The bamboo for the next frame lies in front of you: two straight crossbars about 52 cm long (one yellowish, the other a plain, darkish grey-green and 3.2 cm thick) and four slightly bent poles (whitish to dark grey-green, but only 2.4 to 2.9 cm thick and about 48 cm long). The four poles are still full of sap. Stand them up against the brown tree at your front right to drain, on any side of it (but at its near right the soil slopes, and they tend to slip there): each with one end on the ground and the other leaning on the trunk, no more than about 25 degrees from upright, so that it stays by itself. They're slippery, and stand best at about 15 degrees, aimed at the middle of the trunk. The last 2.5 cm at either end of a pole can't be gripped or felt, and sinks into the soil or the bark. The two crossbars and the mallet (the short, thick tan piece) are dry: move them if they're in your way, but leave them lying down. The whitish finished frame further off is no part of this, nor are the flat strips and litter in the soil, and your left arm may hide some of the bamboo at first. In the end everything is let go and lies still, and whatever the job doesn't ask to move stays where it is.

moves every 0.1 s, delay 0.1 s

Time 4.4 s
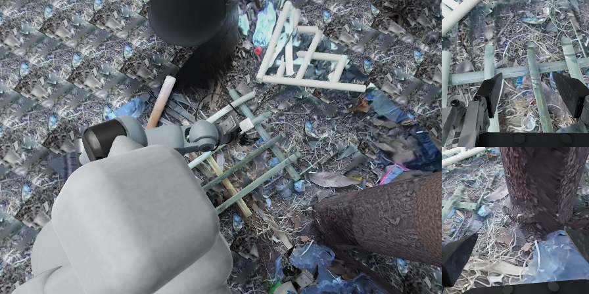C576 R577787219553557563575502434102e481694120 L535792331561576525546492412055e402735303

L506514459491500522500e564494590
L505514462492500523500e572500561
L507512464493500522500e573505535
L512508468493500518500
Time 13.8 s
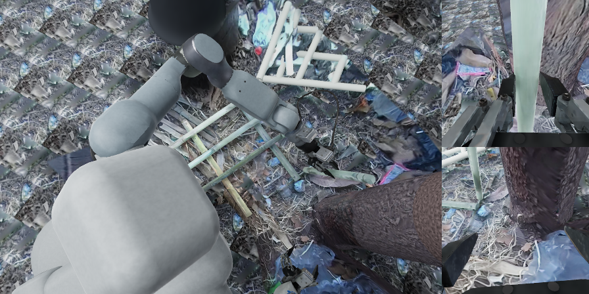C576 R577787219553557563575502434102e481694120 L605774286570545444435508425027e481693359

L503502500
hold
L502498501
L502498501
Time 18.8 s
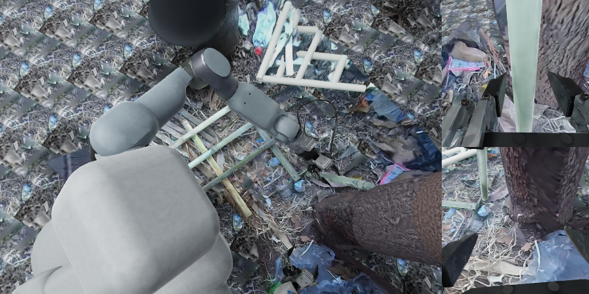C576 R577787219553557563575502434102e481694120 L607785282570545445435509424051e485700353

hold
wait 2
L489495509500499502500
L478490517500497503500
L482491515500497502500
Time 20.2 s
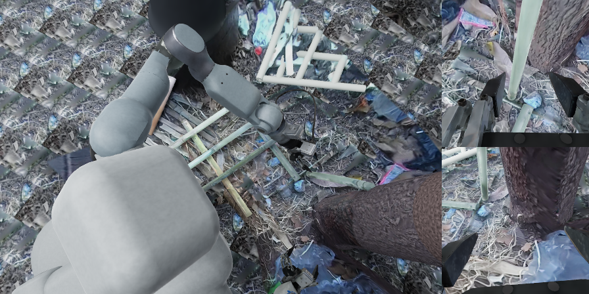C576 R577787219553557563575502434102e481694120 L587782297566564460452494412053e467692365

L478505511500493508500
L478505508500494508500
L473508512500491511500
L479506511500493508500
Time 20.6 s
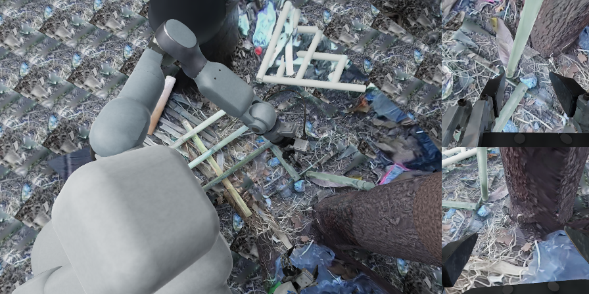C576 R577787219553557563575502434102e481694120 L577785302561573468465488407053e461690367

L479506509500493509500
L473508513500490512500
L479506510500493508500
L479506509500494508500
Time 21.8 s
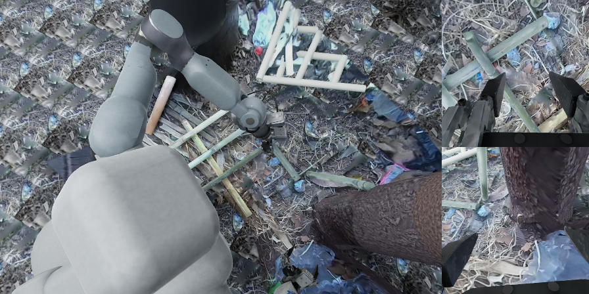C576 R577787219553557563575502434102e481694120 L546795317531594484509481402053e453684371

L481506512501493508500e502489503
L473509515500490511500e504486503
L480507514501493508500
L479507514501493509500
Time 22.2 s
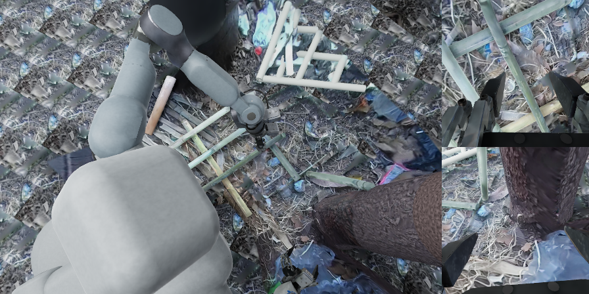C576 R577787219553557563575502434102e481694120 L539797320522597487520482404053e453681371

L473509516501490512500
L480508515501493508500
L479508515501493508500e504489502
L471509516500490512500e507488502
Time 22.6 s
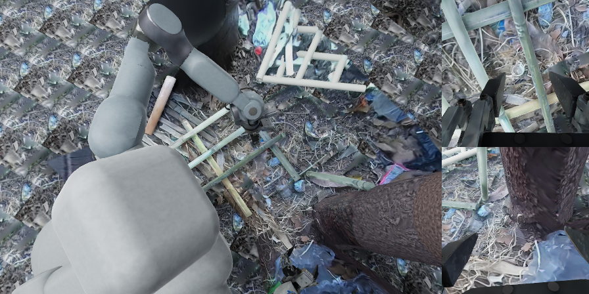C576 R577787219553557563575502434102e481694120 L530800325510599488533486407053e453680372

L480507515502494509500
L482507514501494508500
L478507511500493509500
L478508515501493509500
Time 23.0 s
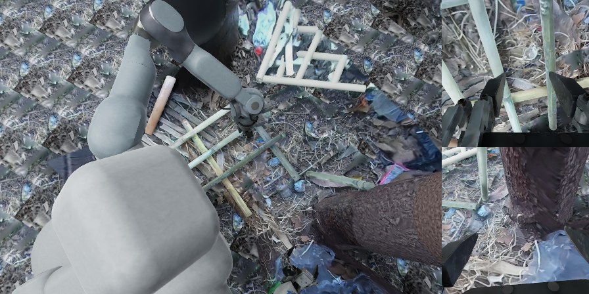C576 R577787219553557563575502434102e481694120 L521802329498599489545491411053e454677372

L487505510501496505500e507492500
L490505508501496504500e508491500
L490504507501496505500
L489504508501497505500
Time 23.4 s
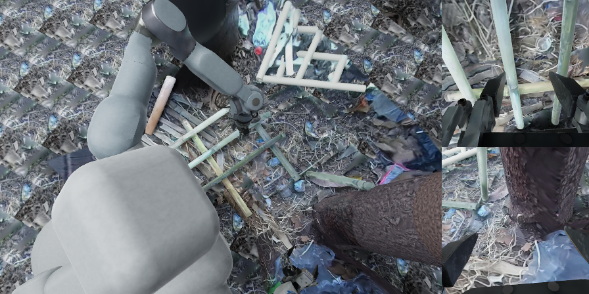C576 R577787219553557563575502434102e481694120 L515804333491599488552495414053e456675372

L491503507501498504500
L492503505500498503500
L493503505500498503500
L493503505500497503500
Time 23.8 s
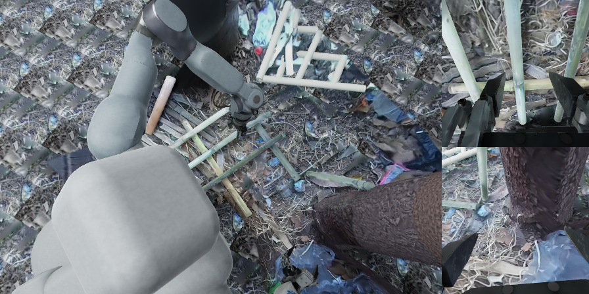C576 R577787219553557563575502434102e481694120 L511805335486598488555498416053e456675372

L492504505501497503500e505496500
L493503504501498502500e506495500
L497502503
hold
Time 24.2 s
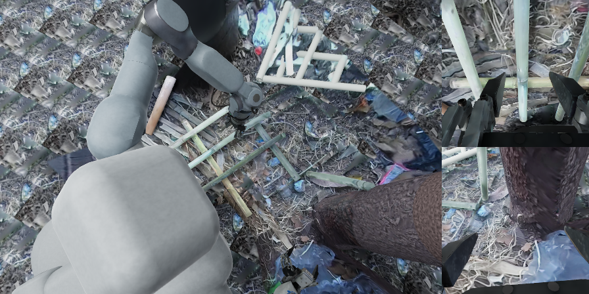C576 R577787219553557563575502434102e481694120 L509806336483598488557500418053e457674372

hold
hold
L500516500
L500530500
L497538500501501500500
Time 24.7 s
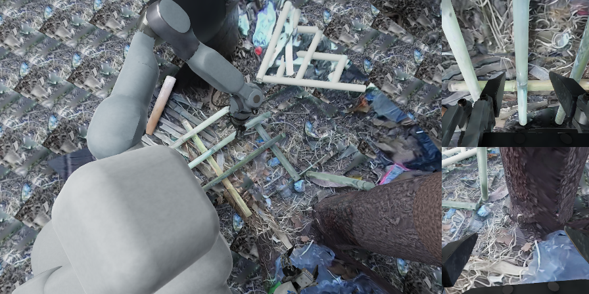C576 R577787219553557563575502434102e481694120 L510811336484598488557499418053e459676371

L497536501
L497530500
L498525502
L499515502
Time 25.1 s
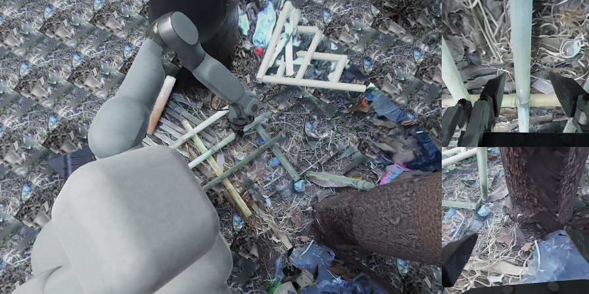C576 R577787219553557563575502434102e481694120 L509822336484598489557500418053e463683369

L498512502
L499512501
L499513500
L499511500
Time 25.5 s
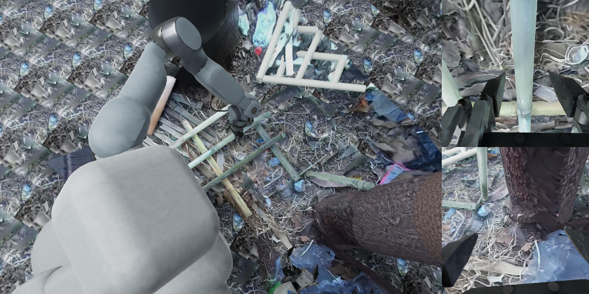C576 R577787219553557563575502434102e481694120 L509828336484598489557500418053e465686368

L499508501e509499498
L498508501e509498498
L499507502
L499508502
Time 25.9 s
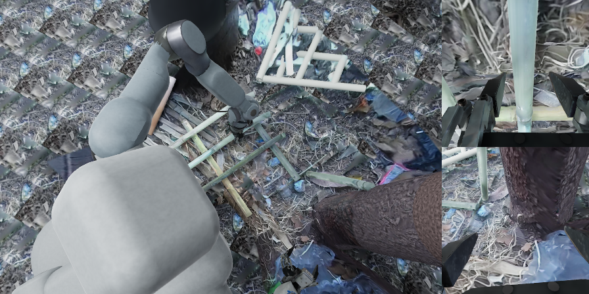C576 R577787219553557563575502434102e481694120 L509831336484598489557500418053e468687367

L499506501
L499503501500500500460
L500501501500500500460
L499501501501500500460
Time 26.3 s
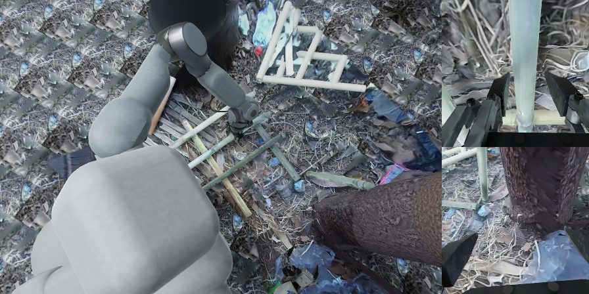C576 R577787219553557563575502434102e481694120 L509832336484598489557500418034e468687366

L499501500501500500475
L499501500500501500475
L499501500500501500475
hold
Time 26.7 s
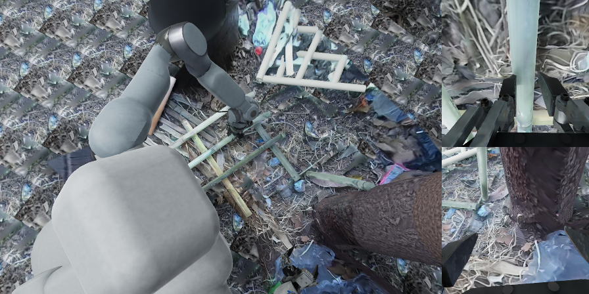C576 R577787219553557563575502434102e481694120 L510832336485598489557500418026e468687366

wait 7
L499489500
L500477499
L509462495499504494490
L516455490499508489490
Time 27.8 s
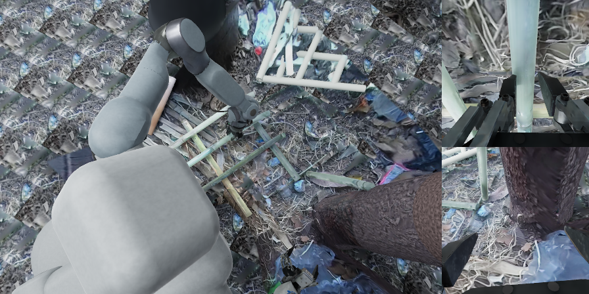C576 R577787219553557563575502434102e481694120 L509827336485598490555500417026e466684368

L519453484498510486490
L521455479497511485490
L523457479498512485490
L525459478498512485490
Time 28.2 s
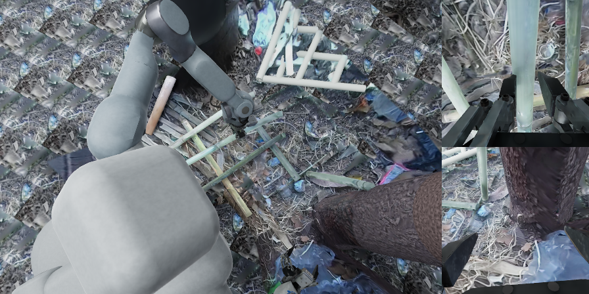C576 R577787219553557563575502434102e481694120 L517808331505599491539489409026e455673373

L527460476498511484490
L526461478498511484490
L526463476498512485490
L528463477498511485490
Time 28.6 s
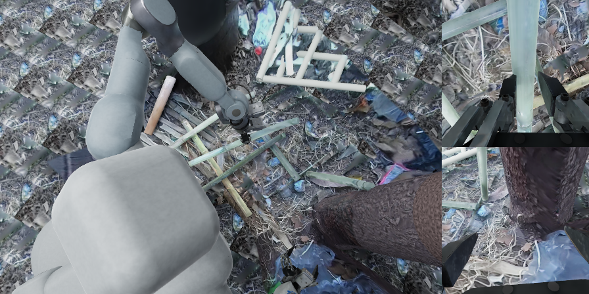C576 R577787219553557563575502434102e481694120 L528794323524596487519482404026e449668374

L530464476498511485490
L530466477498511485490
L531468476499512485490
L531469476499511485490
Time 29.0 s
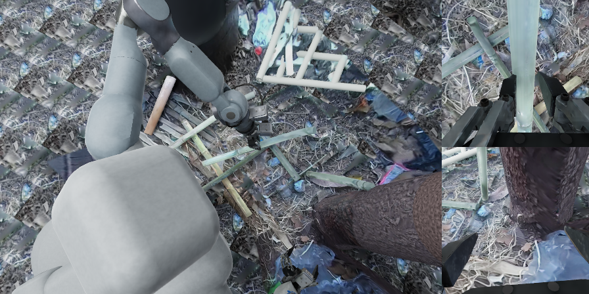C576 R577787219553557563575502434102e481694120 L538783314540590480501478402026e447666374

L530473476498510486490
L528477477498510487490
L523483483499508490490
L523485483500507490490e506508499
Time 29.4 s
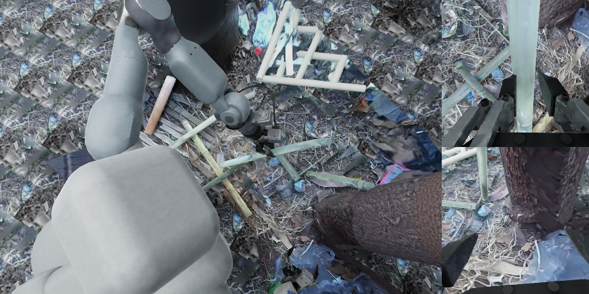C576 R577787219553557563575502434102e481694120 L549773305552581472482478404026e448666374

L527485481500508489490e507511498
L523486481498507491490
L525487483498507490490
L528487481499508489490
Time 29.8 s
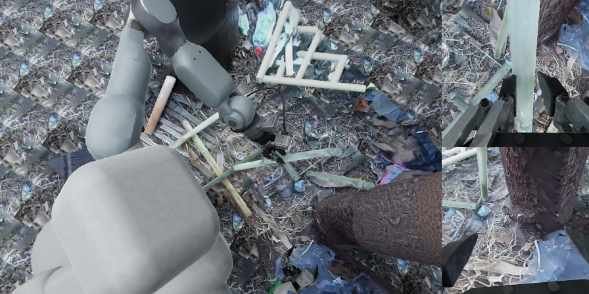C576 R577787219553557563575502434102e481694120 L560768297561571465467482407026e453669374

L524489483500507490490
L525491483500507490490
L528494480499508489490
L526494482499507491490e515515495
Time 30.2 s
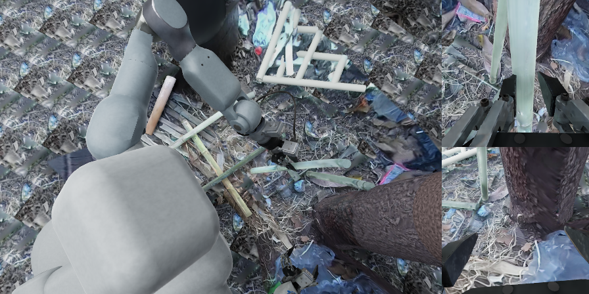C576 R577787219553557563575502434102e481694120 L568765290565563458456487411026e459672372

L526498484499507491490e514518493
L530499482499508489490
L526501484499506490490
L524506487499505492490
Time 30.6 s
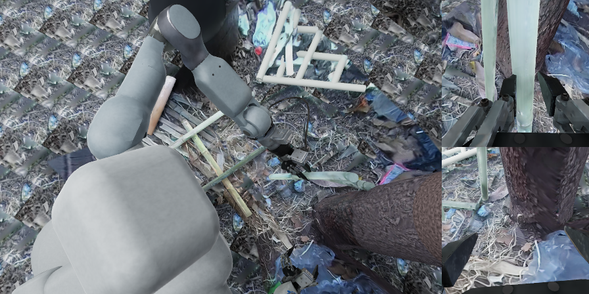C576 R577787219553557563575502434102e481694120 L580764281569552449444494418026e468679369

L522510487500505493490
L521509488500504494490
L518507491499503496490
L511503496e504511495
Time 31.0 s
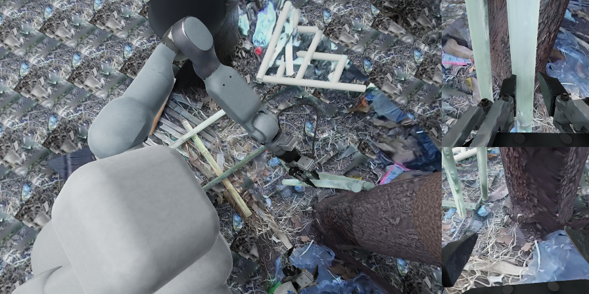C576 R577787219553557563575502434102e481694120 L586768276569546444438498421026e474684365

L509503498e502510496
L509504498
L509504497
L508502497
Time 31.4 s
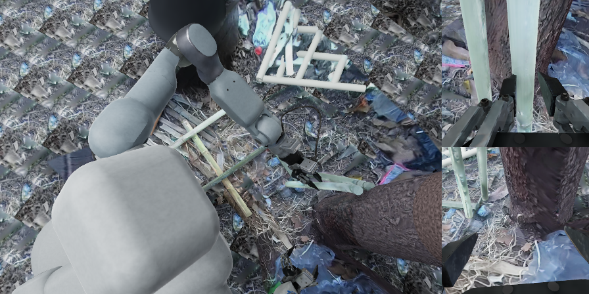C576 R577787219553557563575502434102e481694120 L589771275569546444438498422026e476687363

L507501497
L507501497
L507501497
L507501497
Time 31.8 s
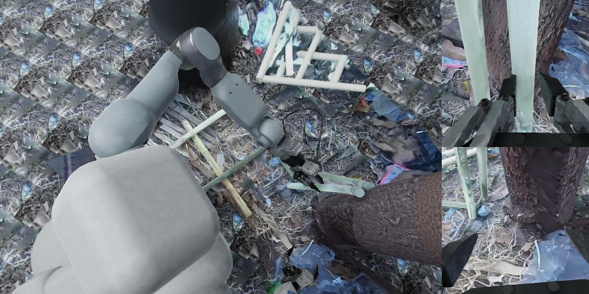C576 R577787219553557563575502434102e481694120 L591773273569546444438498422026e478689362

L505499498
L504497500
L503496501
L503496500
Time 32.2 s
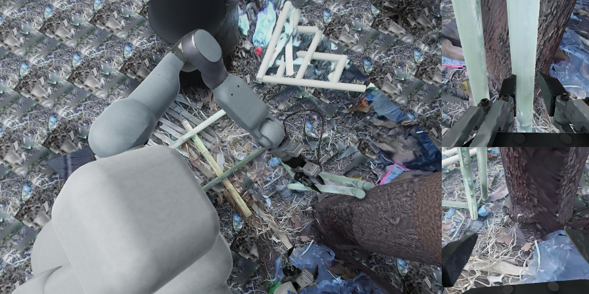C576 R577787219553557563575502434102e481694120 L592774273569546444438498422026e479690361

L503496500
L503496500
L503495499
L503495499
L502495499
L502496499
L503496500
L503496500
L503496500
L502496500
L502496500
L503496500
L502496500
L502496499
L502496499
L502496500
L503496500
L503495500
L502495500
L502496499
L503496500
L503496500
L503496500
L503496500
L503496500
L506504497500499499508
L508511494
L507513494
L506511498
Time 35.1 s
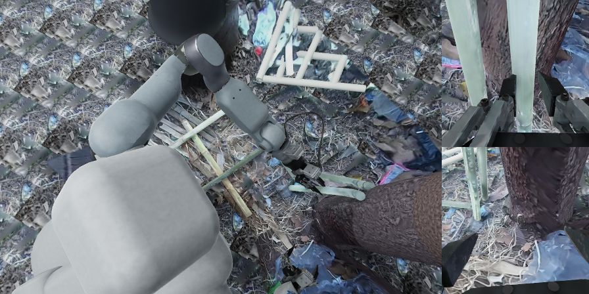C576 R577787219553557563575502434102e481694120 L593778271569545444438498422026e481692359

L506508499
L504504498
L503503499
L503504500
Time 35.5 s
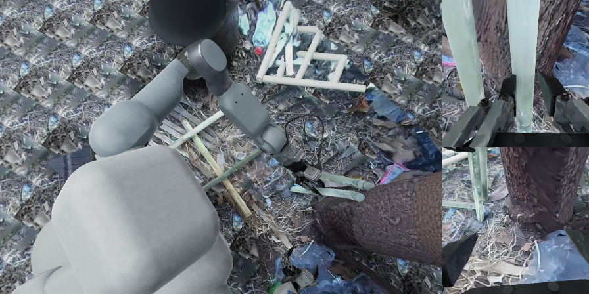C576 R577787219553557563575502434102e481694120 L595781271570546444438499421026e483695357

L502505500
L502504499
L502503499
L502503500
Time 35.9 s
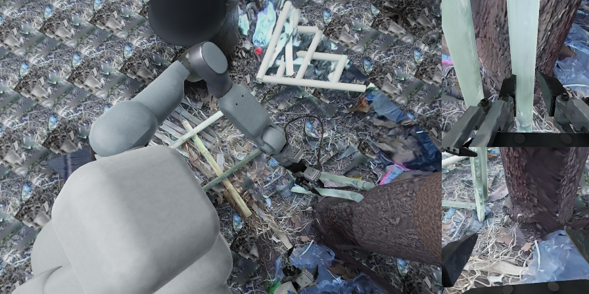C576 R577787219553557563575502434102e481694120 L595784270570545444438499421026e483696356

L501503501e498506498
L501503500e497505499
L500502501
L500502501
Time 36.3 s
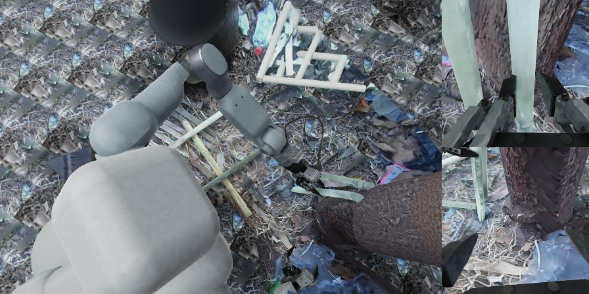C576 R577787219553557563575502434102e481694120 L595784270570545444438499421026e483697355

L500502501
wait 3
L500501501500500501514
hold
hold
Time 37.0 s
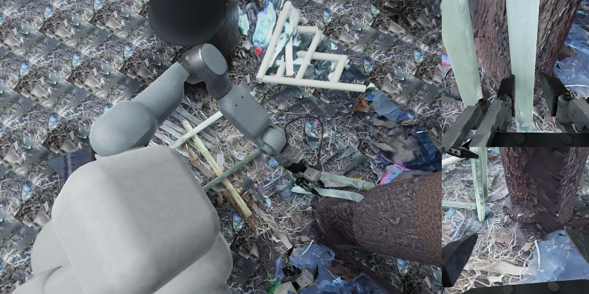C576 R577787219553557563575502434102e481694120 L595784270570545444438499422032e483697355

L501499501500500500495
L501499501500500500515
L501499501500500500517
L501499501500500500514
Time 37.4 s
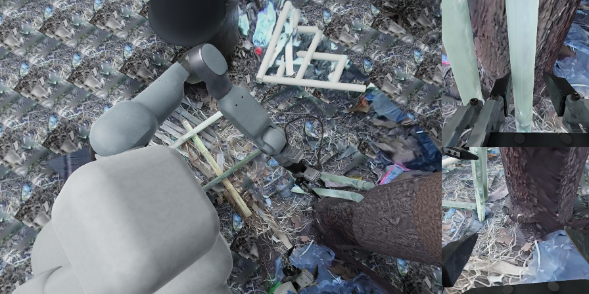C576 R577787219553557563575502434102e481694120 L595784270569545444438498422050e483697355

L501499502
L501499502
L502499502
L502499502
L501498501
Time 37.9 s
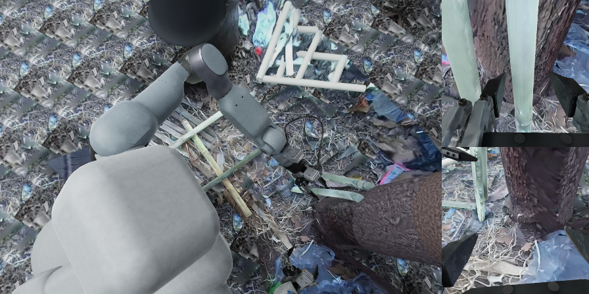C576 R577787219553557563575502434102e481694120 L595785270569545444438498422053e482697356

L501498501
L501498501
L501499501
L501499501
L501499501
L501499501
L501499501
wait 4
L490495510500498502500
L479489519500497503500
L480489517500498502500
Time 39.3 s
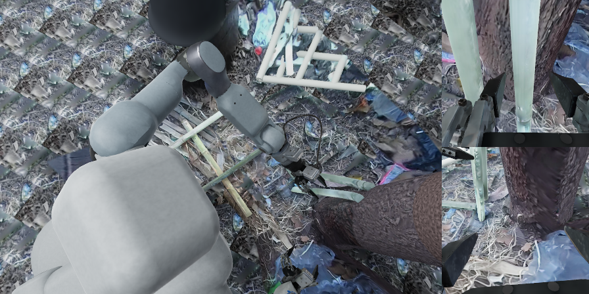C576 R577787219553557563575502434102e481694120 L592782275570547446440497420053e479695358

L478494514500496506500
L474496517500494510500
L472495521500493510500e470491516
L472498520500493509500e470494513
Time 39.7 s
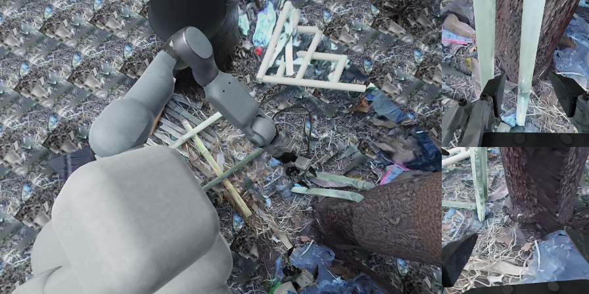C576 R577787219553557563575502434102e481694120 L584781282569554451446492416053e471690364

L472501520500492510500
L473503520500493510500
L474503520500493509500
L474506523500492510500
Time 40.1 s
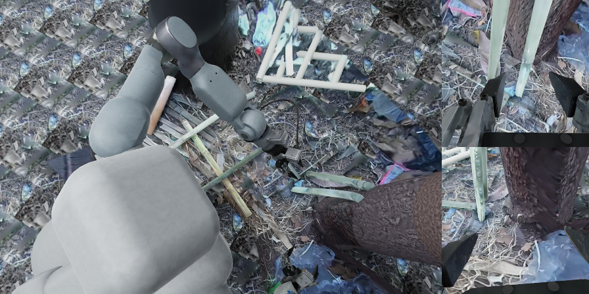C576 R577787219553557563575502434102e481694120 L572782291565564459458485410053e461687368

L474507521500493510500
L475506522501493510500e476498504
L474507523501492510500e475500504
L475506521500492510500
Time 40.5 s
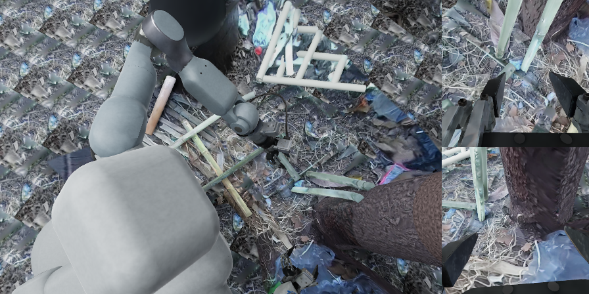C576 R577787219553557563575502434102e481694120 L560785302558575468473480406053e451684371

L474507521500493510500
L474507523500492510500
L475507524501492510500
L475507523501493509500
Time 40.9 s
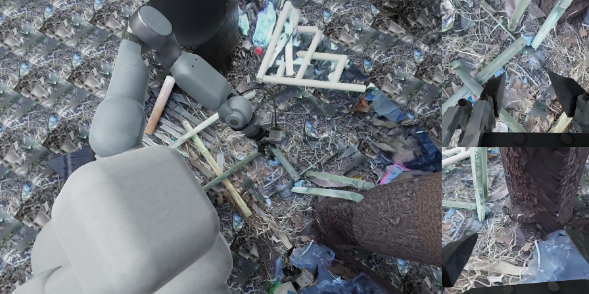C576 R577787219553557563575502434102e481694120 L549789311549583474487477403053e444682372

L475507523500492509500
L474508524500492510500
L475507523501493510500
L476507525501492510500
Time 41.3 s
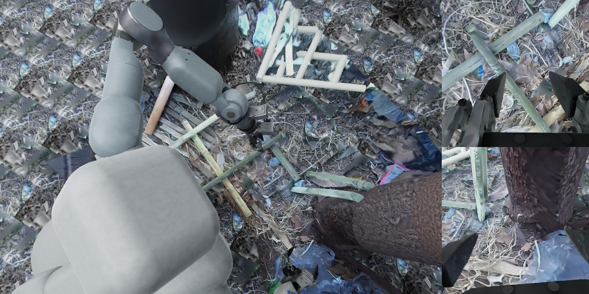C576 R577787219553557563575502434102e481694120 L540792319541589478500477403053e439680372

L476507524501492510500
L476507526501492510500
L475507526501492510500
L475508526501492510500e498489502
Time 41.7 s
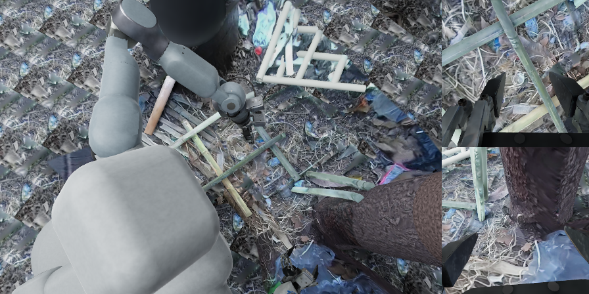C576 R577787219553557563575502434102e481694120 L529795328529594483514478403053e436677373

L475508526501492510500e500488502
L474509528502492511500
L474509527502492510500
L474509526501492510500
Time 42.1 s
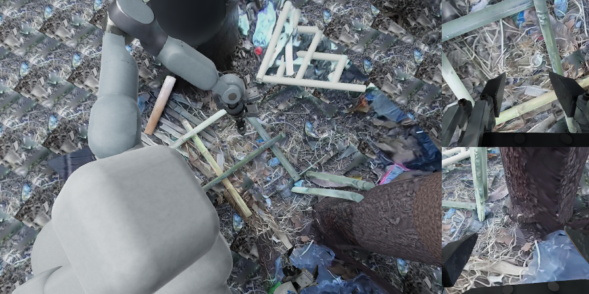C576 R577787219553557563575502434102e481694120 L519798338516598487528482406053e435674373

L472509527501492511500
L474509527501492510500e505489502
L474509527501492510500e507488502
L474509528502492511500
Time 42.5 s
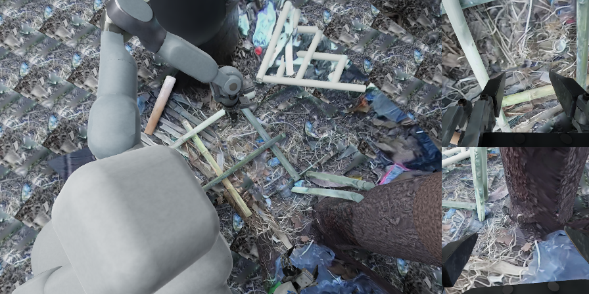C576 R577787219553557563575502434102e481694120 L506801348501599488542488410053e435671374

L476508525501493510500
L485506516501496506500
L488504514501496505500
L488504511500496505500
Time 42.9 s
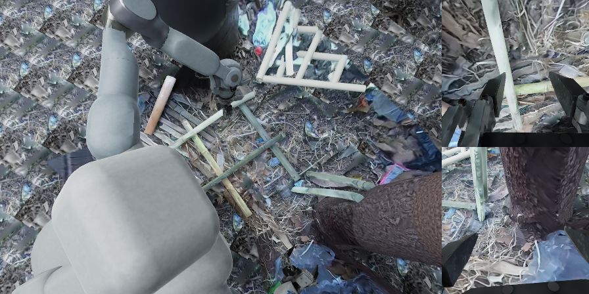C576 R577787219553557563575502434102e481694120 L499803355492599488550494414053e437669374

L488504514501497505500
L489504511501498504500
L492503509501498503500
L493503507500498503500
